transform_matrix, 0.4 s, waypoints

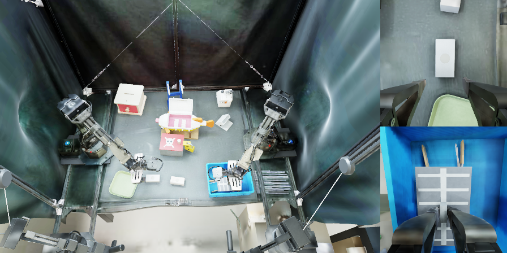R -240 -250 59, -1 17 -99, 100 0 -1, 8. L -181 185 58, 0 -30 -95, -100 3 -1, 56. Camera -690 -14 1340, 53 -3 -85, -4 -100 1
right matrix: 0.002 1.000 -0.013 -0.240 0.985 0.000 0.172 -0.250 0.172 -0.013 -0.985 0.059; gripper: 0.008
left matrix: -0.038 -0.999 0.004 -0.181 -0.954 0.035 -0.297 0.185 0.296 -0.015 -0.955 0.058; gripper: 0.056

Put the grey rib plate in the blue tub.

right matrix: -0.015 1.000 -0.001 -0.240 0.986 0.014 0.167 -0.252 0.167 0.002 -0.986 0.045; gripper: 0.000
left matrix: -0.035 -0.999 -0.001 -0.181 -0.952 0.034 -0.303 0.183 0.303 -0.010 -0.953 0.060
